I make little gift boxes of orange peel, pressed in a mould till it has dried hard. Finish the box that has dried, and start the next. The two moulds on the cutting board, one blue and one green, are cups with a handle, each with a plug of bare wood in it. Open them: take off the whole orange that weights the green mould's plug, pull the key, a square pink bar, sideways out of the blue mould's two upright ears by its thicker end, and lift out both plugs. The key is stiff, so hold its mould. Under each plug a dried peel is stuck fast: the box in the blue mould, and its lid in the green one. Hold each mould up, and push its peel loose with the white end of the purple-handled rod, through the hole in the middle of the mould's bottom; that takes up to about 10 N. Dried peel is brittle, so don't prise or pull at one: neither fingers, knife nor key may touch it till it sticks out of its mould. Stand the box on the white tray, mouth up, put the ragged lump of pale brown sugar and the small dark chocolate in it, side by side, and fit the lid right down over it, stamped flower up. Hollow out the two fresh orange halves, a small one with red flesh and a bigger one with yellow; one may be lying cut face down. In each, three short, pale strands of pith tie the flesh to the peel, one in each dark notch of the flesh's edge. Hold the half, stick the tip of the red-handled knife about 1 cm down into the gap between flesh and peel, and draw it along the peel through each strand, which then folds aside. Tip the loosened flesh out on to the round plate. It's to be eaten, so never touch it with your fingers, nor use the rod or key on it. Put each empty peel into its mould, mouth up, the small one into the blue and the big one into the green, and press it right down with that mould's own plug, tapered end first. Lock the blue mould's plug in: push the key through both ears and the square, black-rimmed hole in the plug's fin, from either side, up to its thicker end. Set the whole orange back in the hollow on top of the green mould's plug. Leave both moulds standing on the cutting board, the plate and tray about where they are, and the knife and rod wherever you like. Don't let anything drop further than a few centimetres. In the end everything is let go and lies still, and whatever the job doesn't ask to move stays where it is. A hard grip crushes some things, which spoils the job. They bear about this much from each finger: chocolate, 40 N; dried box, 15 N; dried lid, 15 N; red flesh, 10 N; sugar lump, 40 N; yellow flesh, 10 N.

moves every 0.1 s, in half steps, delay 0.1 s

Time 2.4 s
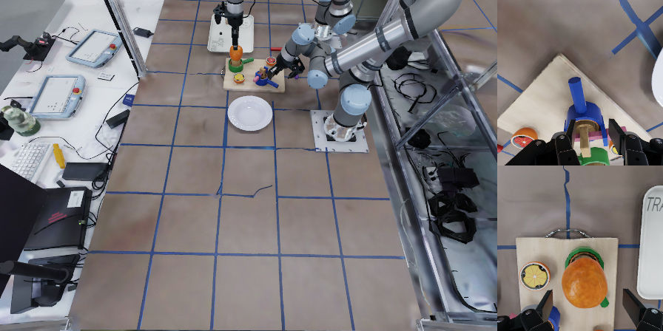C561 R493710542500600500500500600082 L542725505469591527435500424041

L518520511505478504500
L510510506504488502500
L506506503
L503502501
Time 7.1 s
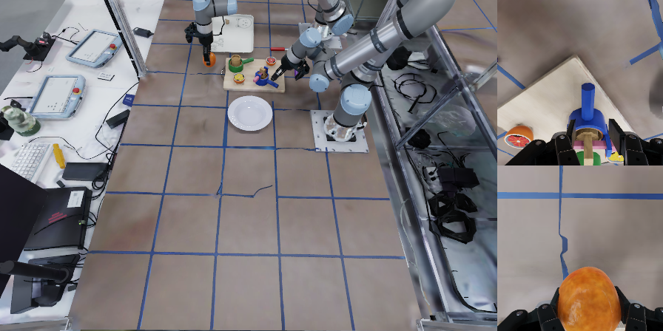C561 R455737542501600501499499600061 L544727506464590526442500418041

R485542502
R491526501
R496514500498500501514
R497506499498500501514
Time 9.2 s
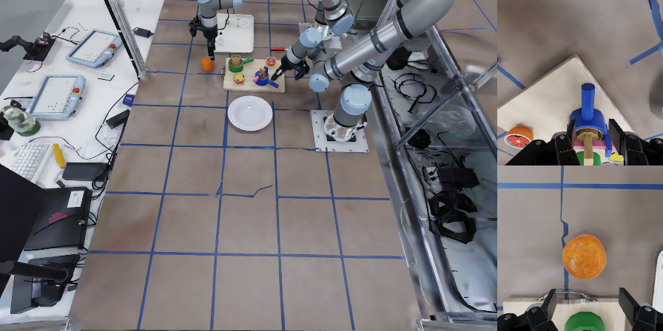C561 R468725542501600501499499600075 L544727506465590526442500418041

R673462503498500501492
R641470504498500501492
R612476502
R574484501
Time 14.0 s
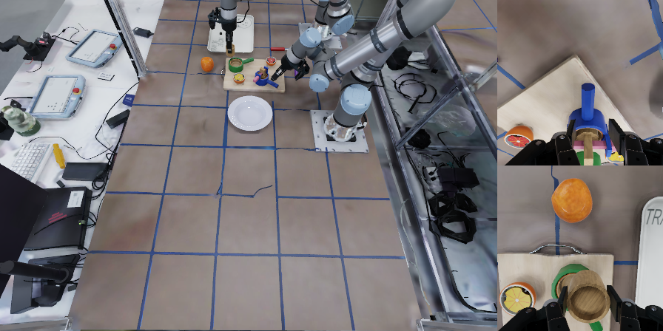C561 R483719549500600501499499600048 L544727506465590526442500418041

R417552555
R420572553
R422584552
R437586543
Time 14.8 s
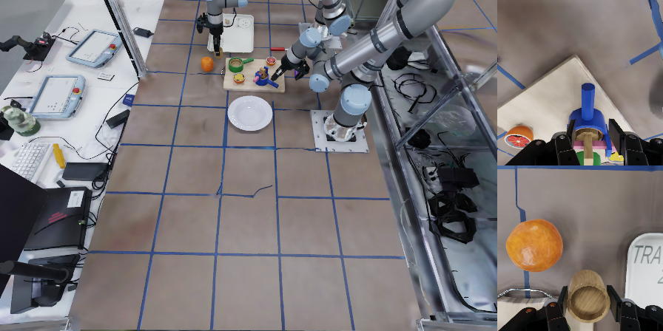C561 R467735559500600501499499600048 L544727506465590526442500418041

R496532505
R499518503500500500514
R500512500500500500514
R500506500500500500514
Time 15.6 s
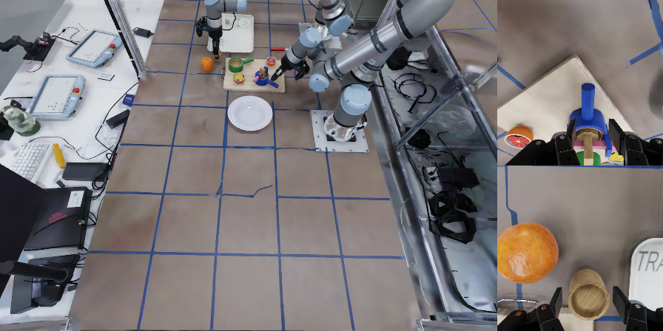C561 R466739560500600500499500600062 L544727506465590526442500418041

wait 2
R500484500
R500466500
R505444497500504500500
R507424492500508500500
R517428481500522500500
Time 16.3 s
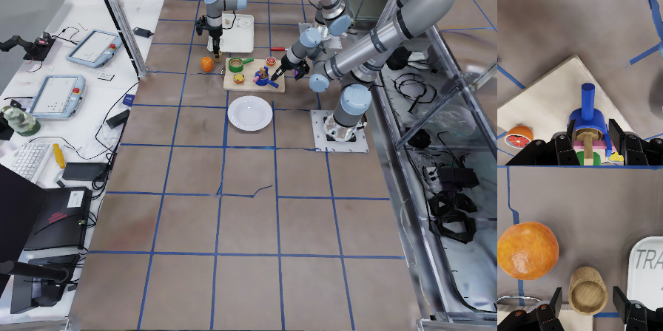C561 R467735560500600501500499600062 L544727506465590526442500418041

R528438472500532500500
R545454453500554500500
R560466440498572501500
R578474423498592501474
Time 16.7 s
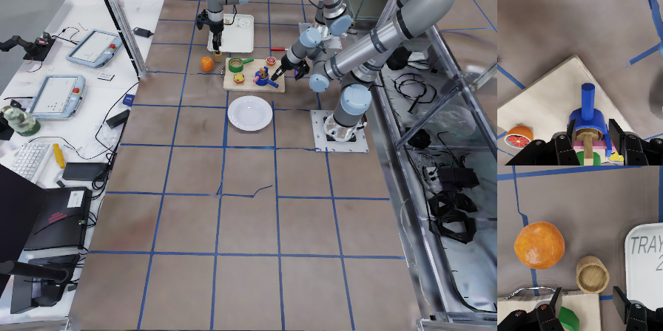C561 R470728556500600501516499599062 L544727506465590526442500418041

R591478410498606501474
R599480399500616500474
R604480393500622500490
R606480392500626500488
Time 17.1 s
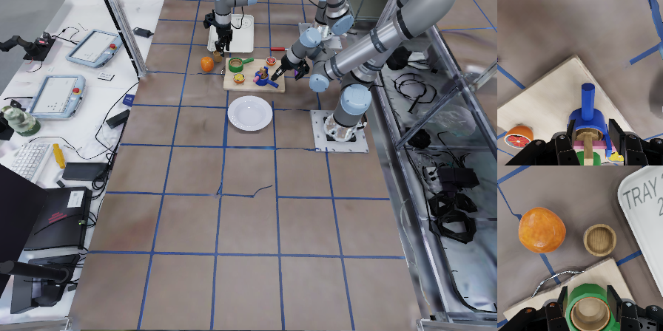C561 R481726544500600500557500582036 L544727506465590526442500418041

R609480393500628500500
R609480393500628500500
R611480392500628500500
R611480392500628500500
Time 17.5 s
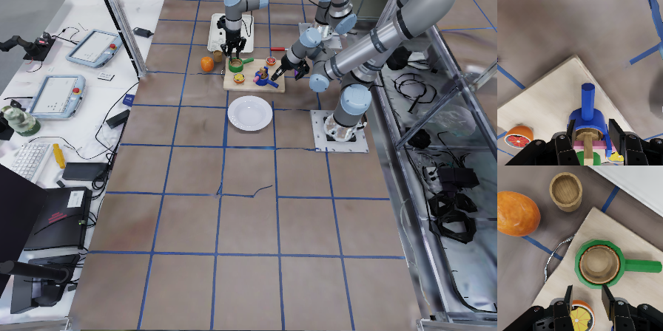C561 R494723531500600500591500541037 L544727506465590526442500418041

R611480392500628500500
R609480393500626500500
R607482394500624500500
R597482404500612500500
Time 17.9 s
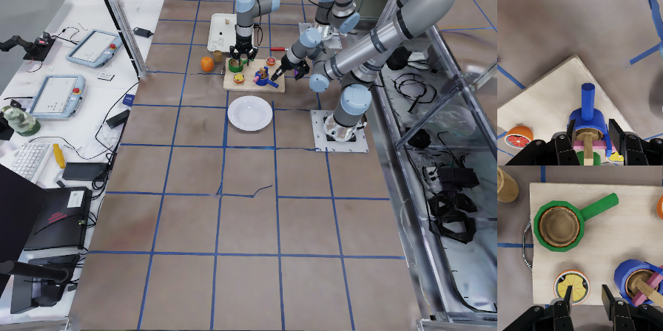C561 R507721518500600500599500489037 L544727506465590526442500418041

R586482413498602501500
R568486430498580501500
R552488447498562501500
R534492464500540500500
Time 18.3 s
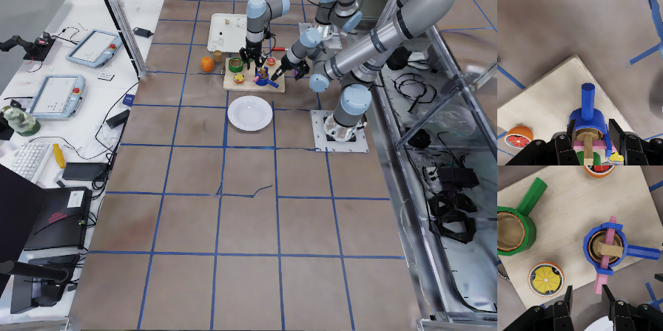C561 R517720509500600500587500451037 L544727506465590526442500418041

R520494479500524500500
R512496489500512500500
R506498494
R502498496
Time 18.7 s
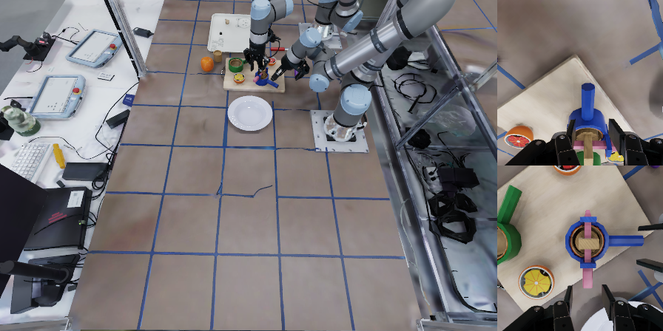C561 R519719506500600500582500442037 L544727506465590526442500418041

hold
hold
hold
L501518502
L500536504
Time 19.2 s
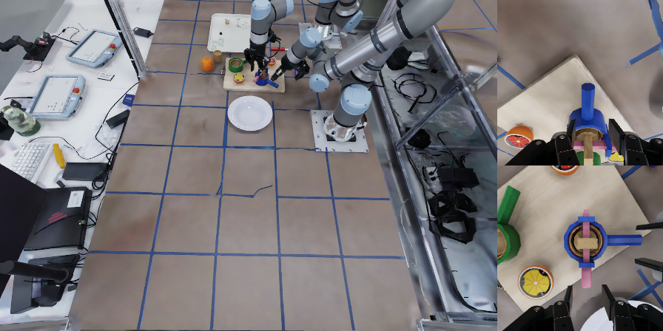C561 R519719506500600500582500442037 L544727506464590526442500418041

L498562508
L494582510
L493580511
L492574509
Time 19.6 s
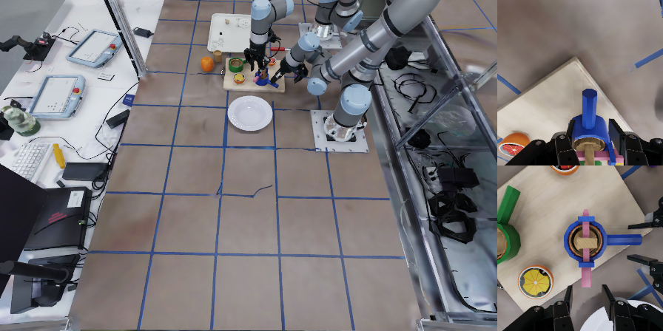C561 R519719506500600500582500442037 L543735507464590526442500418041

L495552507
L498534504
L499520503
L501510502
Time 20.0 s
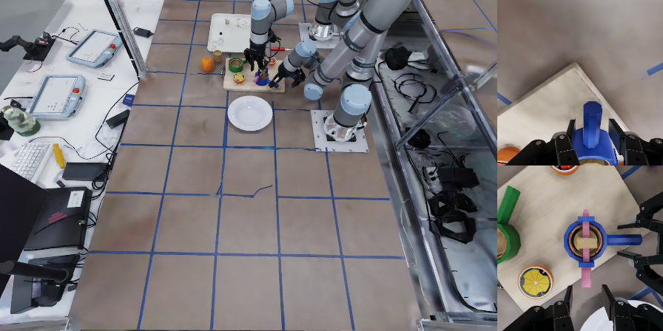C561 R519719506500600500582500442037 L542741508464590526442500418041

L503506501497500499460
L503502501497500499460
L502502499499500498460
hold
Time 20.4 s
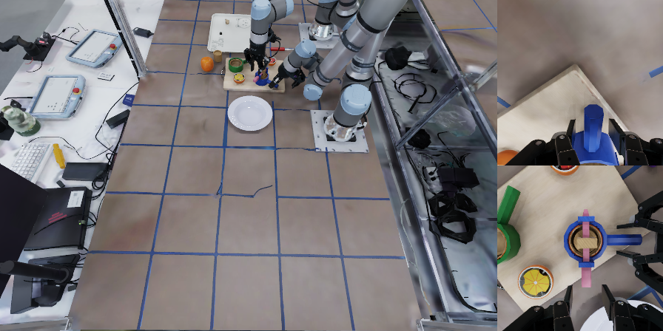C561 R519719506500600500582500442037 L543742508465590525442500418029

L498500501500500500471
L498498501500500500479
L498498501500500500479
R501518502 L498498501500500500479
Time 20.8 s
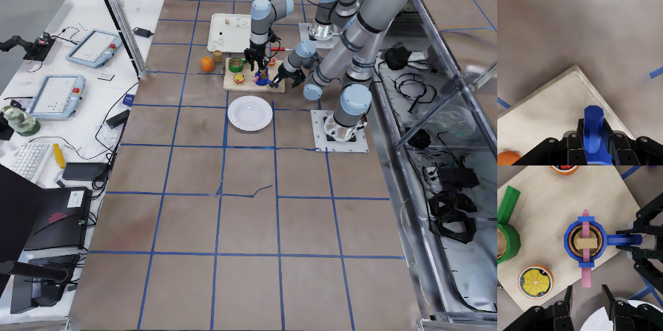C561 R519719506500600500582500442037 L543742508465590525442500418021

R503536501
R503562501
R504582500
R503580501
R502574499
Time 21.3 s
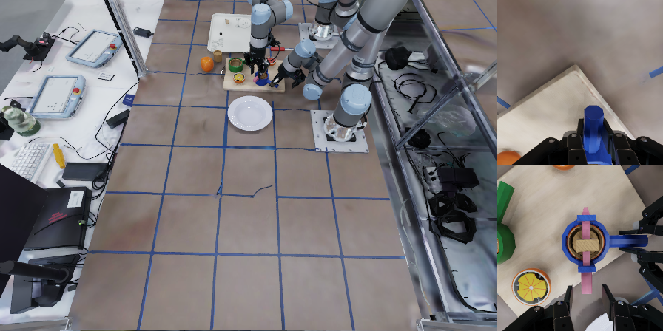C561 R520726506500600500582500442037 L543742508465590525442500418021

R502552499
R502534499
R502518499
R502510499
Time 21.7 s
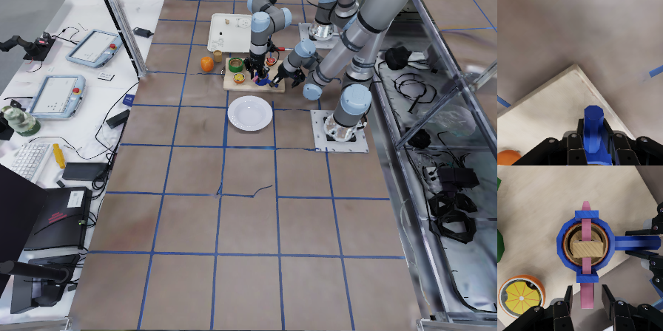C561 R520732506500600500582500442037 L543741508465590525442500418021

R500504500500500500464
R500500500500500500464
R500498500500500500464
hold
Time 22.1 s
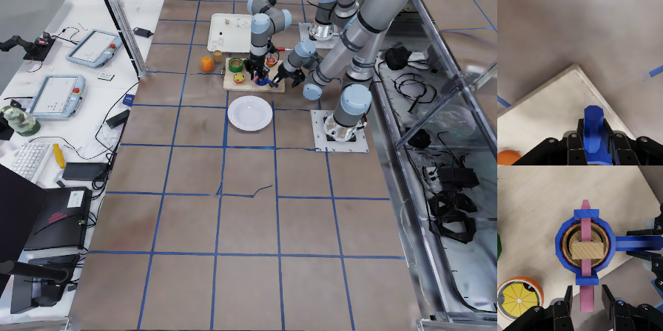C561 R520733506500600500582500442023 L543741508465590525442500418021

R501498502500500500478
R501498502500500500485
R501498502500500500485
R499498498500500500485
R495498496
R493496492
R491496489
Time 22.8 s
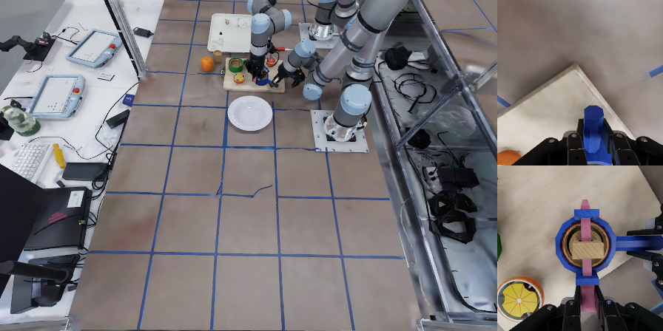C561 R520733506500600500582500442016 L542741508465590525442500418021

R489498485
R488498484
R487498482502500499490
R487500482
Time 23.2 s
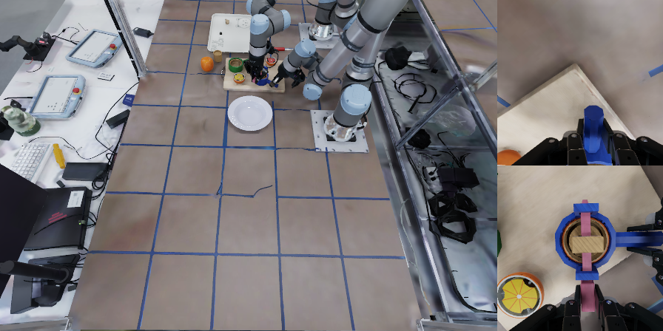C561 R519733504500600500582500442016 L542741508465590525442500418021

R484500481505500497490
R485502483507500496490
R484502481507500496490
R484502481507500496490
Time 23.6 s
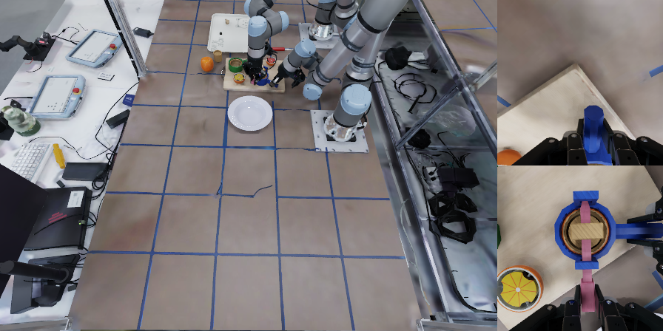C561 R517734502501600502582500442016 L542741508465590525442500418021

R483500480
R484500477
R481500476
R481500476
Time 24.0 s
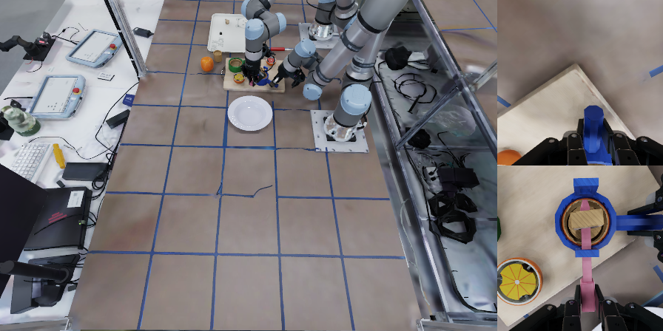C561 R515734499503600504582500442016 L543741508465590525442500418021

R481500476
R481500476
R482500478
R485500479
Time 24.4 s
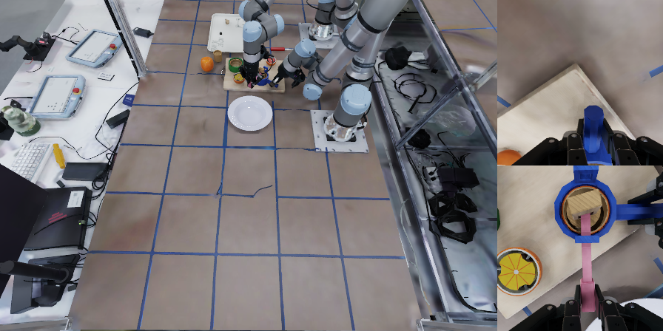C561 R513734496503600504582500442016 L543741508465590525442500418021

R489500485
R492498491
R494498494
R496498498
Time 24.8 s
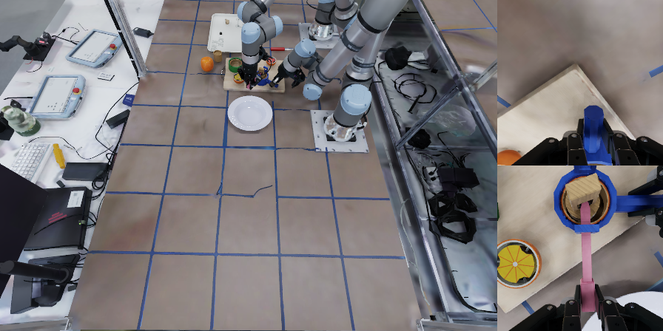C561 R512734495503600504582500442016 L543741508465590525442500418021

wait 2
R489498485
R479498473
R465498451
R453498435497500502490
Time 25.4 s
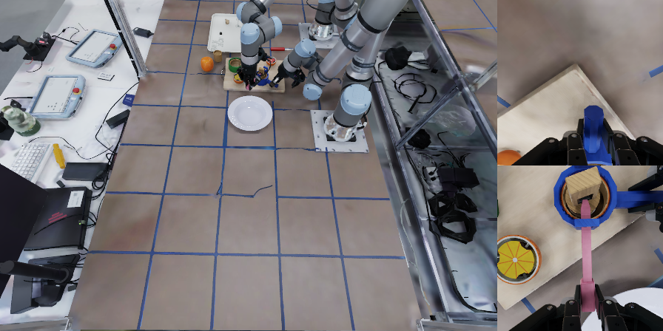C561 R510734492503600504582500442016 L543741508465590525442500418021

R454498437
R457498442
R471500459
R482500473
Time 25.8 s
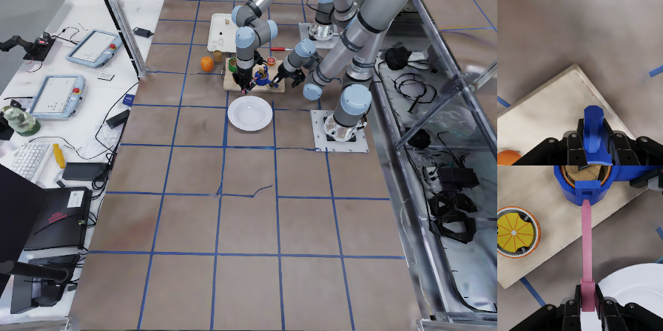C561 R505734485502600503582500442016 L543741508465590525442500418021

R489500485
R496500493
R498498497
hold
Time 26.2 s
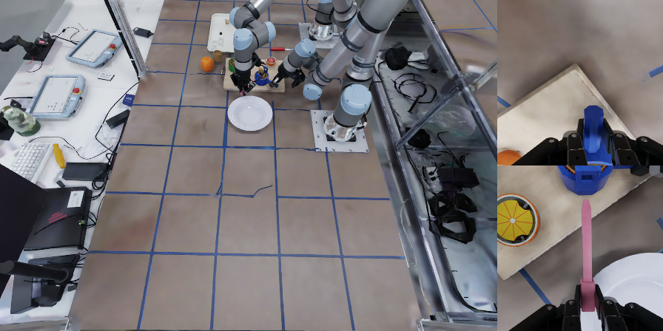C561 R504734483502600503582500442016 L543741508465590525442500418021

hold
hold
R482500492 L500500500500500500521
R464500482 L500500500500500500521
R426500464498500501490 L500500500500500500521
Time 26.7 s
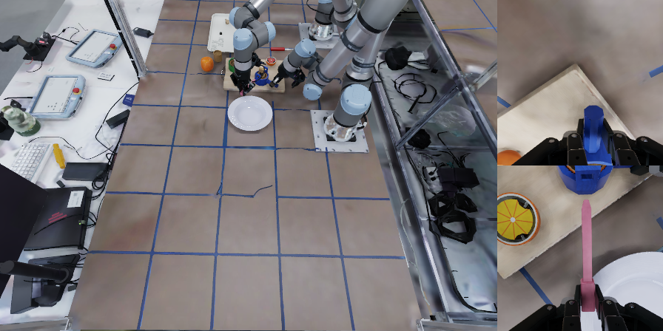C561 R503734483502600503582500442016 L543741508465590525442500418021

R392500449 L500500500500500500521
R375506443498500504490 L503486498500500500517
R368512440 L507474496
R375532443498500504490 L509452492
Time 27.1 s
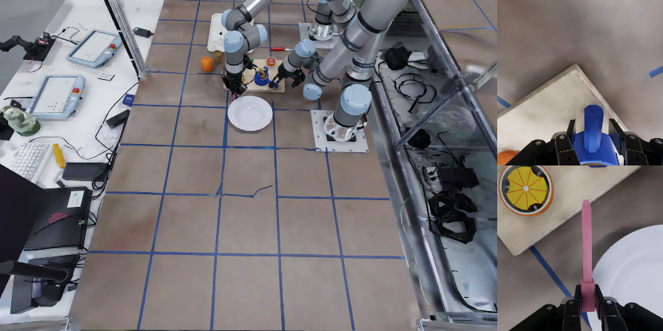C561 R490734476501600502582500442016 L543741508465590525442500418041

R382548448 L513436490
R405562460 L511436491
R425570470497500502490 L509442492
R450568481 L504458495
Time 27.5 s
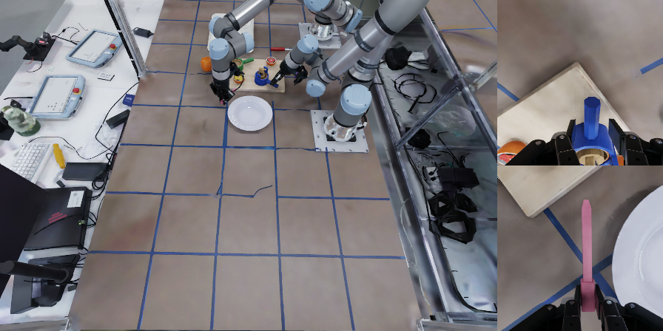C561 R477740470500600501582501442016 L544734507465590525442500418041

R471564489 L502472496
R483546494 L499484498
R492530498 L499490498
R495518499500500500515 L498494501
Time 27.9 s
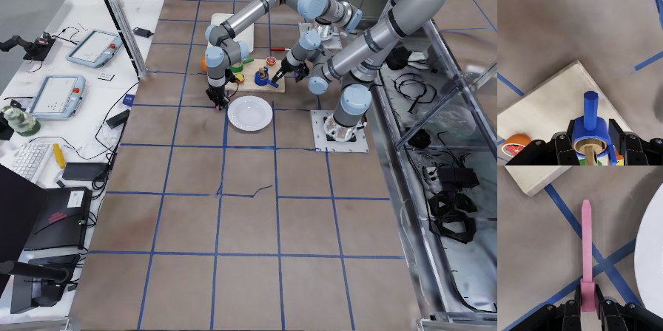C561 R474747469500600500582500442016 L545731507465590525442500418041

R497508499500500500515 L498496501
R498504501500500500515 L498496501
R498504501500500500515 L498496501
R498502501500500500508 L498496501
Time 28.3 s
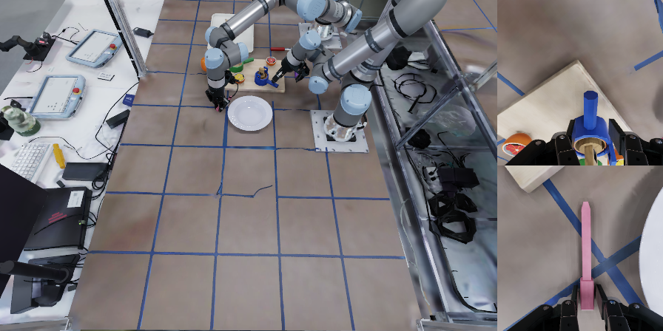C561 R474748469500600500582500442031 L545731507465590525442500418041

L498496501
hold
hold
hold
R498484501
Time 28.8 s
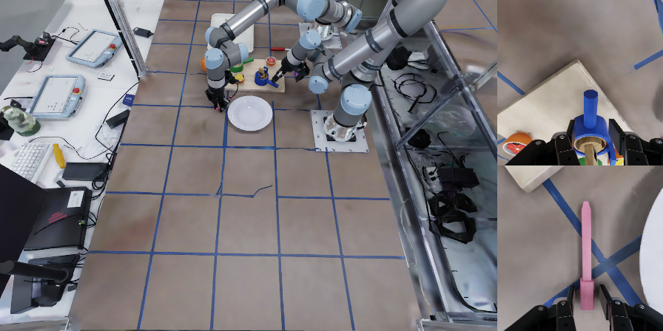C561 R474748469500600500582500442031 L545731507465590525442500418041

R498468501
R503446505500500500518
R507426508500500500518
R520420518500500500518
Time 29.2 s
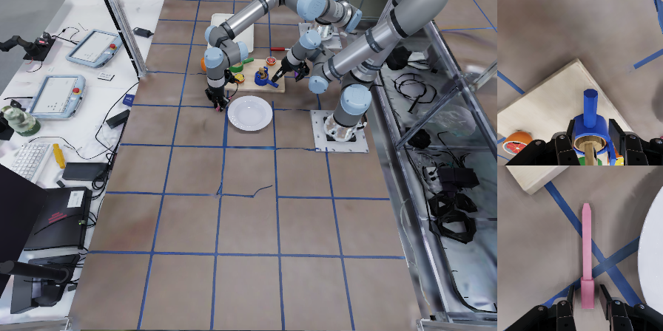C561 R474745469500600500582500442031 L545730507465590525442500418041

R533422529500500500518
R557432550500500500505
R576440567
R602440591
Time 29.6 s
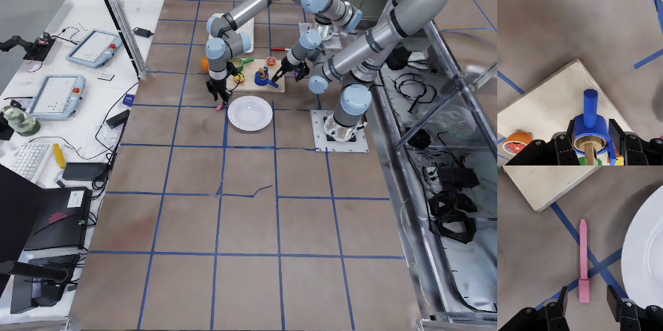C561 R478736473500600500582500442049 L545730507465590525442500418041

R623438609
R640436625
R650434635
R657434638
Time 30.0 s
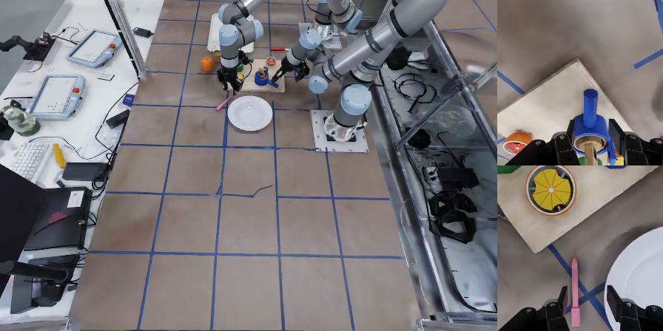C561 R493729486500600500582500442049 L545730507465590525442500418041

R659434641
R657436638
R652438634
R634444619
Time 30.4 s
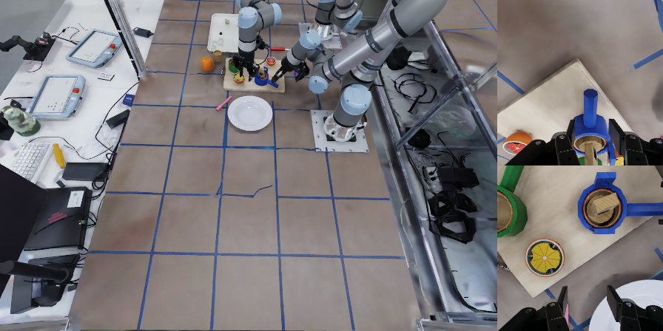C561 R511721503500600500582500442049 L545730507465590525442500418041

R619452605
R591462581
R568470562
R545480541
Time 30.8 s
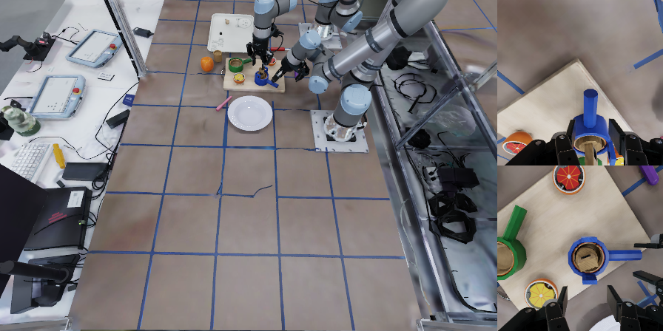C561 R525716515500600500582500442049 L545730507465590525442500418041

R527486523
R514492513
R508494507
R505496504
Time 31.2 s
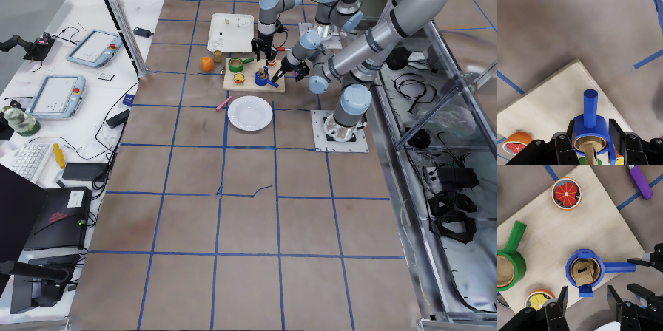C561 R528715518500600500582500442049 L545730507465590525442500418041

R504496502
hold
hold
hold
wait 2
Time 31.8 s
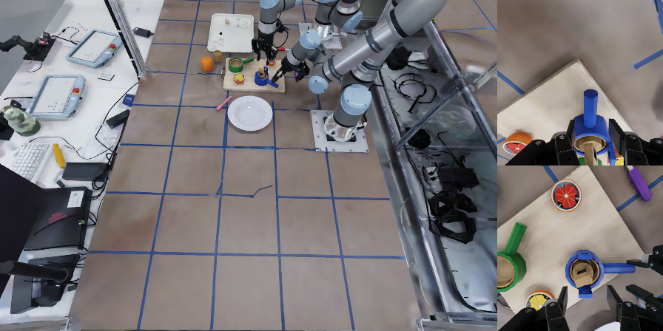C561 R528714518500600500582500442049 L545731507465590525442500418041

hold
R500518500
R498536501
R498562501
R498584501
R498584501
R500576500
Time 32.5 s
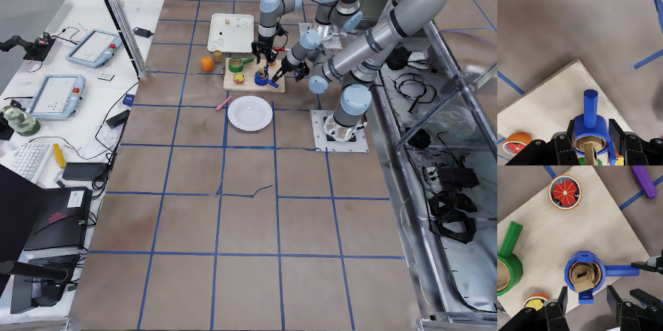C561 R528721518500600500582500442049 L545731507465590525442500418041

R500556500
R500536500
R500522500500498500460
R500512500500498500460
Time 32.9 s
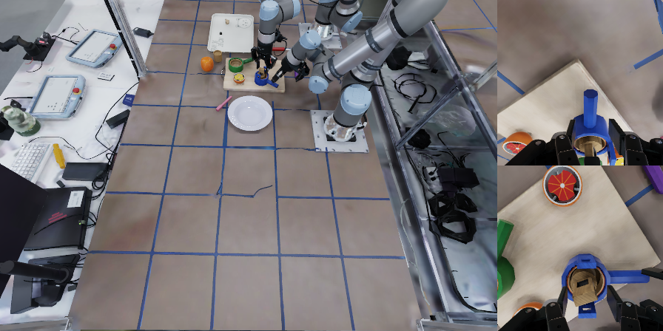C561 R528727518500600500582500442049 L545730507465590525442500418041

R500508500500498500460
R500504500
R500504500500500500466
R500504500500500500470
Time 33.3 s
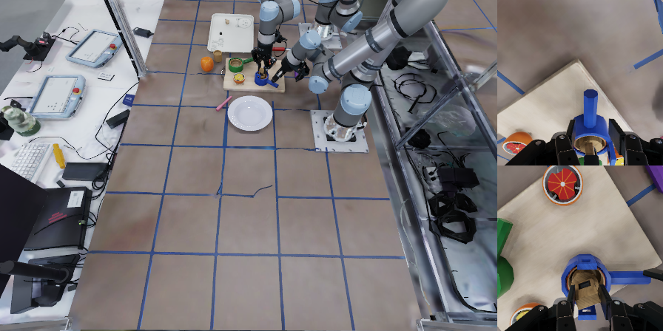C561 R528728518499600500582500443030 L545730507465590525442500418041

R500504500500500500470
R500504500502500499470
hold
hold
hold
